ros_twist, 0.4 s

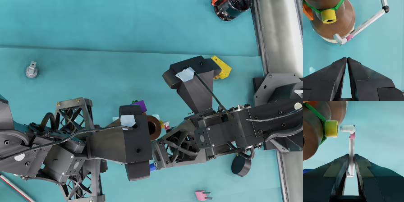R -75 -74 140, 0 1 -100, 27 -96 -1, 4. L -77 59 131, 2 -59 -81, -100 -6 2, 0. Camera -114 199 696, 19 -38 -90, -9 -92 37

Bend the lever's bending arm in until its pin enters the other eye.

right_twist: {linear: {x: 0.001, y: 0.004, z: 0.002}, angular: {x: 0.00, y: 0.00, z: 0.00}}
right_gripper: {position: 0.000}
left_twist: {linear: {x: 0.000, y: 0.000, z: 0.000}, angular: {x: 0.00, y: 0.00, z: 0.00}}
left_gripper: {position: 0.000}
